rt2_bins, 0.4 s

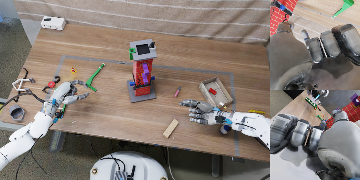R 469 -221 229, 1 97 24, -13 -24 96, 26, tips -49 -144 233, -46 -178 233, -20 -143 134, 1 -143 131, 21 -149 124. L 506 223 182, 32 -76 -57, 93 37 3, 25, tips -64 148 218, -63 181 219, -32 149 122, -11 151 120, 9 156 112. Camera 32 -62 1116, 47 6 -88, 12 -99 0

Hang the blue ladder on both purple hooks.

0 121 94 114 72 108 142 187 128 128 128 128 128 128 128 128 128 128 128 128 128 128 128 128 128 128 128 128 128 182 128 128 128 128 128 128 128 128 128 128 128 128 128 128 128
